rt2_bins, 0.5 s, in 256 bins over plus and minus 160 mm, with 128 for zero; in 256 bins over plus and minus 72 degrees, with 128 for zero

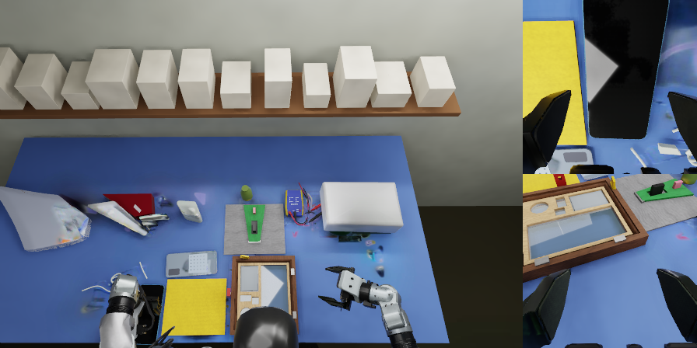R 226 -156 94, 26 82 -50, 95 -31 -1, 75. L 136 365 52, -15 -1 -99, -2 100 0, 81. Camera 49 15 1095, 46 2 -89, 4 -100 -1

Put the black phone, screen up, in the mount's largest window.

0 128 128 128 128 128 128 21 126 132 104 116 128 127 0
